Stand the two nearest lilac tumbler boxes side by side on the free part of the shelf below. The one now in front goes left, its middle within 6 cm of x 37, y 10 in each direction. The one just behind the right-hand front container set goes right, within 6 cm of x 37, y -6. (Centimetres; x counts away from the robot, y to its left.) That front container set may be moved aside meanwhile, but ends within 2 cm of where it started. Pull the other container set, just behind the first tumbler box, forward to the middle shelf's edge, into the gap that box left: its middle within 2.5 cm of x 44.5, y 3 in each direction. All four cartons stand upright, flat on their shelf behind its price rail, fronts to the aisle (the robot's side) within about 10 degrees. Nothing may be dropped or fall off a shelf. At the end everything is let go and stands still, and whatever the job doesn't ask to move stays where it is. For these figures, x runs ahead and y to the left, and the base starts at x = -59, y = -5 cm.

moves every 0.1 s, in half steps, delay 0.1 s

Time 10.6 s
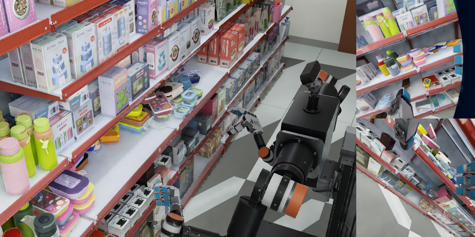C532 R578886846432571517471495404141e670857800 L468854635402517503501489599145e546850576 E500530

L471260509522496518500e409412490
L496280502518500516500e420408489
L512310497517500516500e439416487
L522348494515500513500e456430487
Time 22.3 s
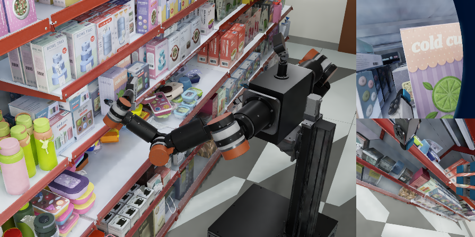C532 R598886934437571532451495413141e677857870 L414785770402498518517467593131e480809691 E530530

hold
L500500500500500500506
L500498500500500500506
L500498500500500500506
L500482500500500500506
L500464500500500500506
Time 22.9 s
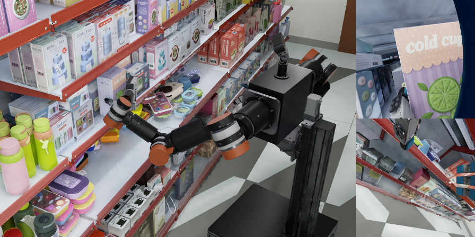C532 R598886934437571532451495413141e677857870 L414784770402498517517467593115e480808691 E530530

L500458500500500500506
L500458500500500500506
L500474500500500500506
L500492498500500500506
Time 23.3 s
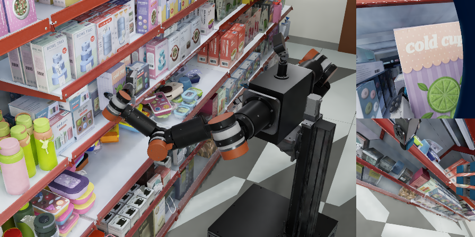C532 R598886934437571532451495413141e677857870 L414776770402498517517467593115e479803692 E530530

L500500500500500500506
L500500500500500500506
L500498500500500500506
L508496497500502500506e500504498
L531494488504506499506e501518494
L555492474506510501506e504536487
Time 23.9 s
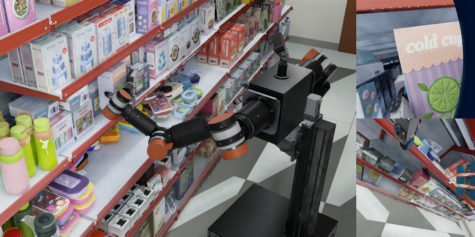C532 R598886934437571532451495413141e677857870 L416775769402499519518466592115e479803692 E530530

L576498463506514501506e506546483
L590508453503516504506e509552479
L600522448497514506506e511554476
L598534448493512509506e513554474
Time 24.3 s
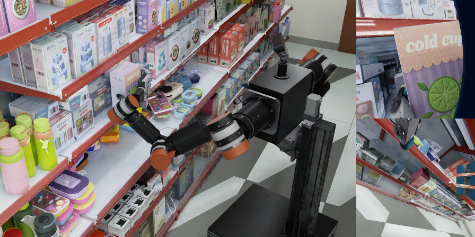C532 R598886934437571532451495413141e678857870 L435776761405496530529464589115e480812688 E530530

L584540452489510510506e513544476
L563540463489506508506e511532480
L537528479493504505506e509522489
L513512492498502500506e503508495
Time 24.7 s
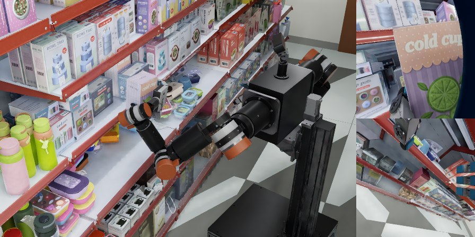C532 R598886934437571532451495413141e677857870 L451784751407493537537472589115e482821684 E530530

L502500500500500500506
L500500500500500500506
L498500500500500500506
L500500500500500500506
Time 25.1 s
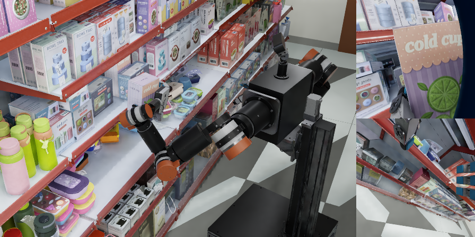C532 R598886934437571532451495413141e677857870 L452784751407493537537473589114e483822683 E530530

L500498500500500500506
L500500500500500500506
L500500500500500500506
L500500500500500500506
L500500500500500500506
L498504502500500500506e501504496
L493518505502502500506e506516485
L487538510504506499506e514532472
L481560511506506497506e523544461
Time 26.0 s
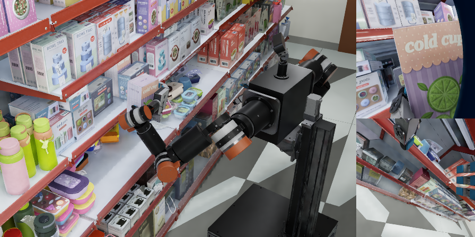C532 R598886934437571532451495413141e677857870 L451787752408492538539472588114e484825680 E530530

L473578510507504495506e531552447
L466598503507500493507e538554438
L463614493507496491507e545552431
L457624482505492491507e548546425
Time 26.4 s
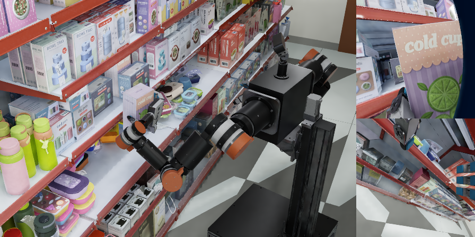C532 R598886934437571532451495413141e677857870 L444804753408491539540465585114e491835669 E530530

L455638468501486494507e550538424
L455644454497482494507e552530424
L462644445493482495507e547520431
L467632440491482495507e542512440
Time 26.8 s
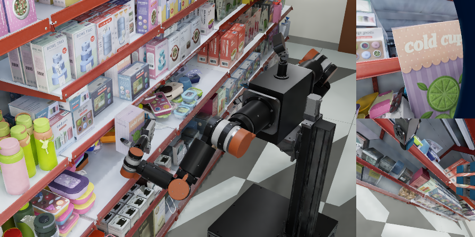C532 R598886934437571532451496413141e678857870 L434832746404493528529462588114e501843653 E530530

L476614441492484497507e535506449
L485586452492488499507e527502462
L492552469494492499507e515500478
L499518490498498498507e505500493
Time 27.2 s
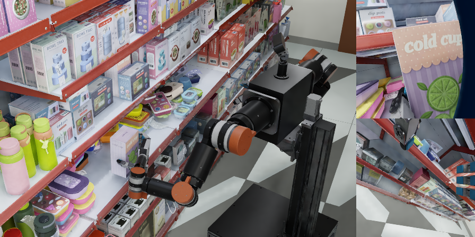C532 R598886934437571532451496413141e677857870 L429853735402495518519467593114e508844643 E530530

L500504498500500500507
L500500500500500500507
L500500500500500500507
L500500500500500500507
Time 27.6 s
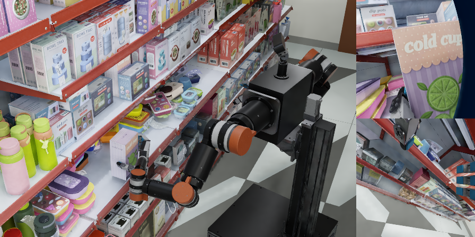C532 R598886934437571532451496413141e677857870 L429855734402495518518468593114e509844642 E530530

L500500500500500500507
L500500500500500500507
L500500500500500500507
L500498500500500500507
L500500500500500500507
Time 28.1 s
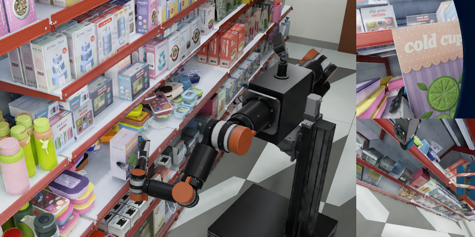C532 R598886934437571532451496413141e677857870 L429855734402495518518468593114e509844642 E530530

L500500500500500500507
L500500500500500500507
L500500500500500500507
L500500500500500500507
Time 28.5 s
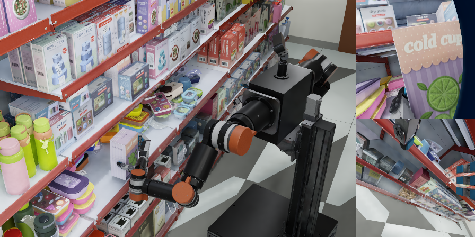C532 R598886934437571532451496413141e677857870 L429855734402495518518468593114e509844642 E530530

L500500500500500500507
L500500500500500500507
L500498500500500500507
L491506505498500498507
L481512511498502498507
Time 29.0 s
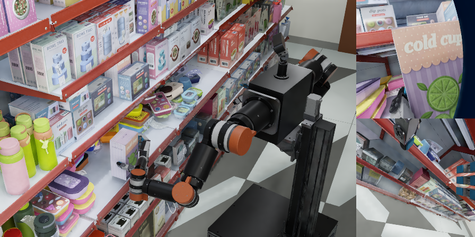C532 R598886934437571532451496413141e677857870 L428855734402496518518468593114e508844643 E530530

L481510511500504498507
L481512511500502498507
L480512513498502498507
L479512511498502498507
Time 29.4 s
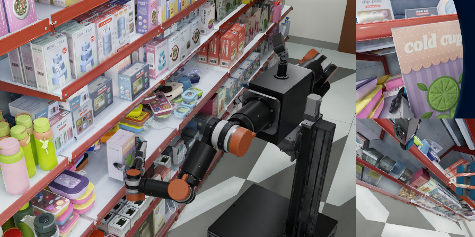C532 R598886934437571532451496413141e677857870 L424858736402497520519469593114e504843647 E530530

L483516508500502498507
L489520508500502498507
L495522505500500498507
L498526502500500500507
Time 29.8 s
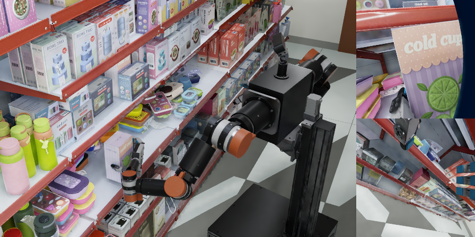C532 R598886934437571532451496413141e677857870 L421862738402499521520469593114e501842652 E530530

L500528500500500500507
L500514500500500498507
L500502500500500500540
L500500500500500500540
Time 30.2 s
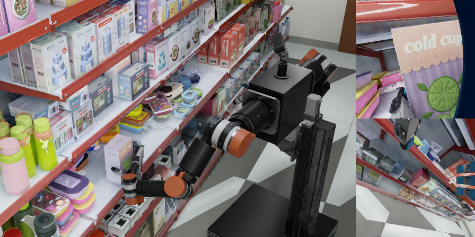C532 R598886934437571532451496413141e677857870 L421866738402499521521469593118e502842653 E530530

L500500500500500500516
L500500500500500500505
hold
hold
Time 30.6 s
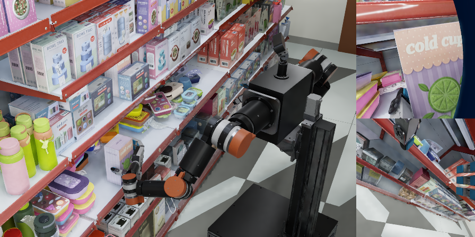C532 R598886934437571532451496413141e677857870 L421866738402498521521469593138e502842653 E530530

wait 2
L511490490
L522480481
L529476478502502498500
L537474477506504497500
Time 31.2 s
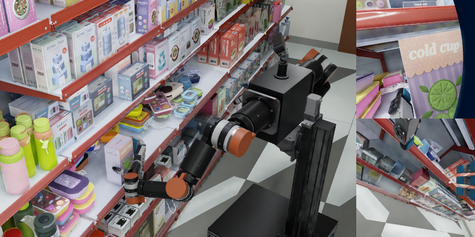C532 R598886934437571532451496413141e678857870 L424863736402499522521469593139e504843649 E530530

L532480485510506497500
L525488494509508495500
L522486497511508492500
L522488497511508492500
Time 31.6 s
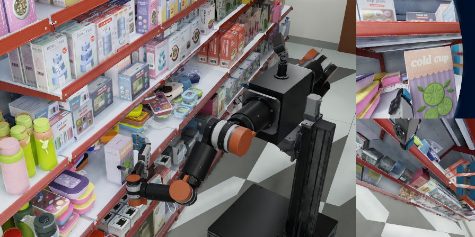C532 R598886934437571532451496413141e677857870 L431858733404501527524461589139e507843645 E530530

L526484500513508492500
L529480506515508492500
L526478515511506494500
L521476521508504497500
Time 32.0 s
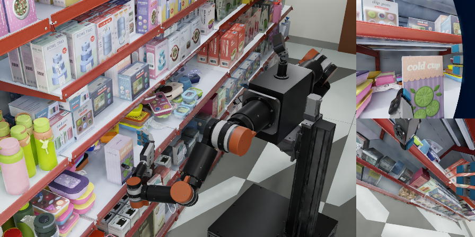C532 R598886934437571532451496413141e677857870 L437855734406503533527451583139e508844645 E530530

L521456548504500499500
L524438573500496500500
L527434581500496502500
L528434583500496502500
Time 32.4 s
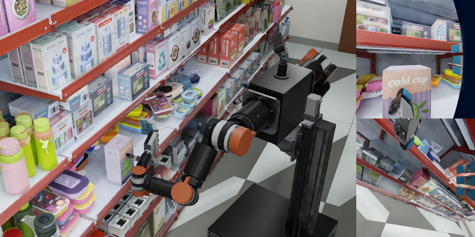C532 R598886934437571531451495413141e677857870 L442844746405504532525449582139e508846648 E530530

L527432581500496500500
L527432581502496502500
L528430583503496504500
L528432583500496502500
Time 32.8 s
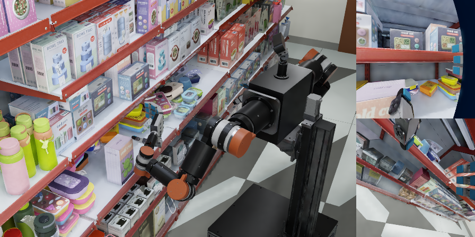C532 R598886934437571532451495413141e677857870 L448830764404504528522449583140e504845657 E530530

L528430585500496502500
L528430583502496502500
L528428583502496502500
L528430583500496502500
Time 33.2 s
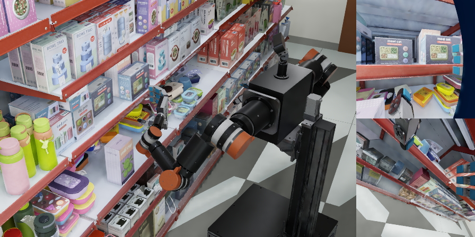C532 R598886934437571532451495413141e677857870 L453816782403505524518449584140e498841670 E530530

L528428583501496504500
L527430581502496502500
L527432577502496502500
L526434575
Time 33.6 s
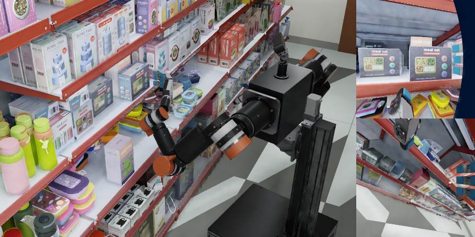C532 R598886934437571532451495413141e677857870 L459802800402504520515449585140e494833688 E530530

L520446560500498502500
L516460546
L510476527
L506488511
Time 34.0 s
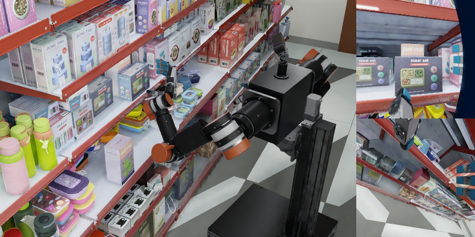C532 R598886935437571532451495413141e678857870 L463793812402503519514449585140e493826701 E530530

L503496506
hold
hold
hold
